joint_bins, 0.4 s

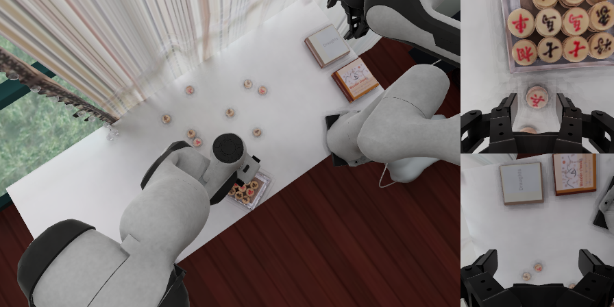R joints -46 -57 -21 -160 -18 104 63, 273 -419 312, 0 1 -100, -99 15 0, 85. L joints -1 12 0 -152 1 164 46, 155 -4 36, 0 0 -100, -35 94 0, 42. Camera 69 54 1061, 10 -8 -99, -56 -83 1

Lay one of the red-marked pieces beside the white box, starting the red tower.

128 128 128 128 128 128 128 255 128 135 128 129 128 134 128 126
